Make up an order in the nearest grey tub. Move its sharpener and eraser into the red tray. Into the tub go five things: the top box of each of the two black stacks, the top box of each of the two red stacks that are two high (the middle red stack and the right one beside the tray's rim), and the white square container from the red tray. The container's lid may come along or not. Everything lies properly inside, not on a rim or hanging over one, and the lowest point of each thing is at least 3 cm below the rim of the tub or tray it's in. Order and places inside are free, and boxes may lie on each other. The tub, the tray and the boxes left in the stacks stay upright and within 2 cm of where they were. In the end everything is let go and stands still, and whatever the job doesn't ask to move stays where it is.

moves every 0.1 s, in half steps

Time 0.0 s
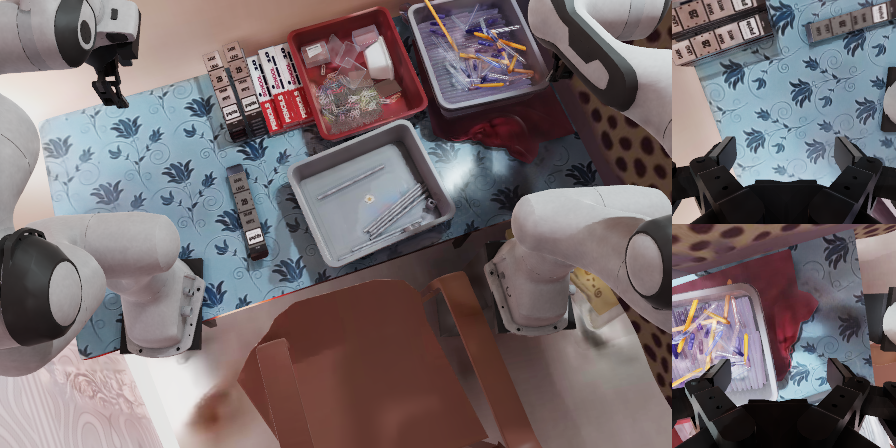C571 R597728407501600502506502400085e604645287 L395729395502600499505499400085e400643278

R488510489498496500460 L513510507500510500472
R474522480498490498460 L524520512500518500472
R455538463497484495460 L539532519500530500476
R438552449495478495468 L548542523500536500485
R435558444495476495478 L548546523500536500493
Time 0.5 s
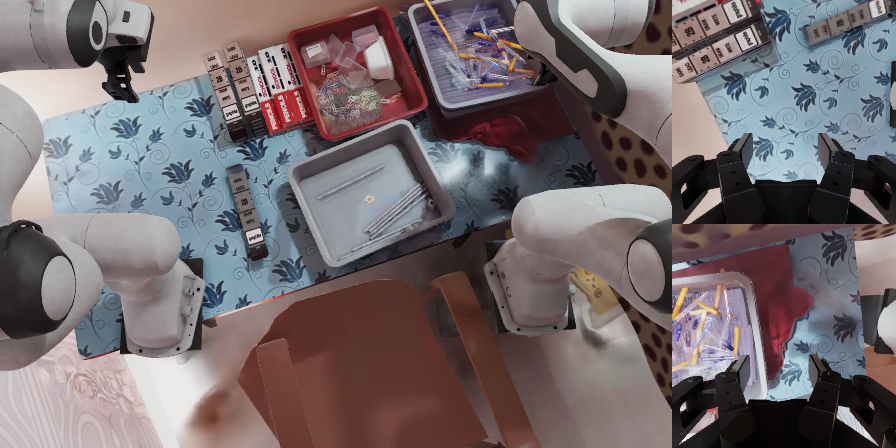C571 R593731404503600500511499401053e604645287 L399731397502600499495499400057e399642280

R432560439497476497488 L548548523500536500500
R434560440498476498500 L547548521500536500500
R432560439498476498500 L547548521500536500500
R451544454500482498500 L534538512500528500500
R451546456500482498500 L534538512500528498500
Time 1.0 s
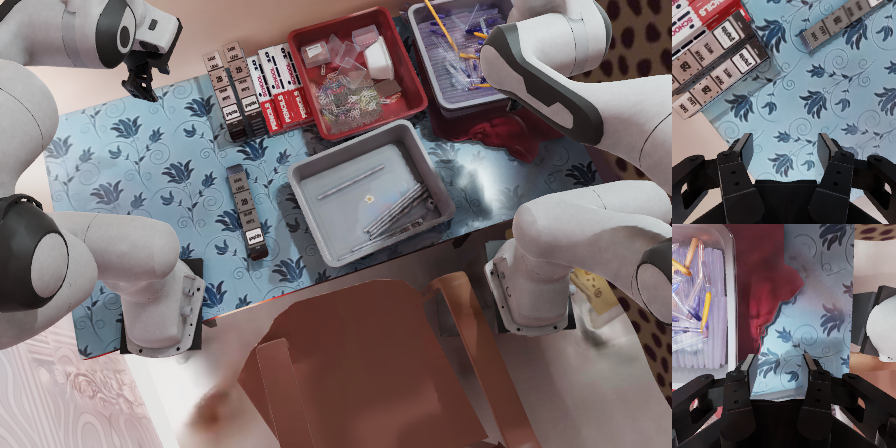C571 R581741394508600495527493404040e607646285 L408738401501600498473499404057e397639288

R447548453500482498500 L536538514500530498500
R438556447500478498500 L541542518502532498500
R451546456500484498500 L534534512500526498500
R449548454500484498500 L536538512500526498500
R447550453498484498500 L538538515500530498500
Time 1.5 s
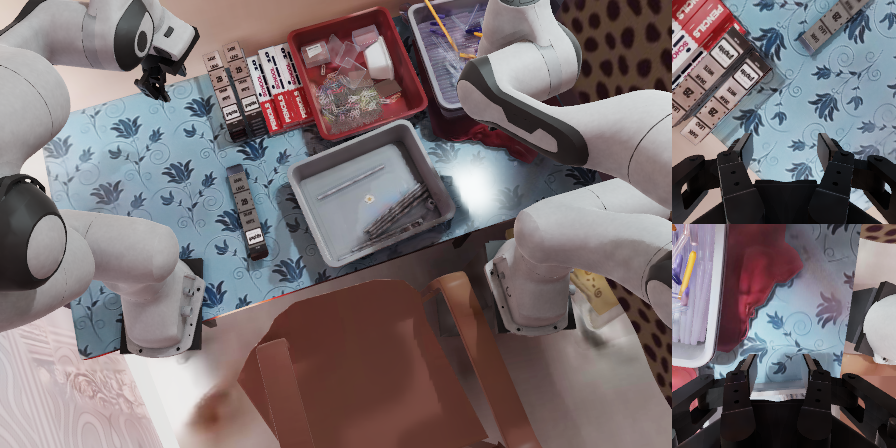C571 R572748386511599495539491408040e609646285 L413744404500600499458499409057e397638294

R438558449498480498500 L543540518500534498500
R450550458498486498500 L536534512500526500500
R448554457497484497500 L538534515500526500500
R445556455497484497500 L539534519500528500500
R436562448495480497500 L544536522500532498500
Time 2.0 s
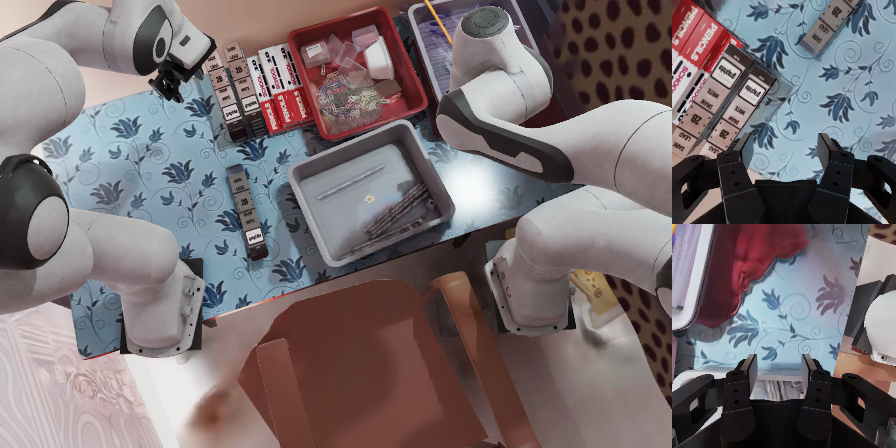C571 R562756379515599495549488414040e610644288 L420749407500600500443500418057e397637301

R450552458497486497500 L534530520498526498500
R449554455495486497500 L536532521498528500500
R445556455495484497500 L538534523498530500500
R438562449495482497500 L545538527500534500500
R450552458495486497500 L536530521500526500500
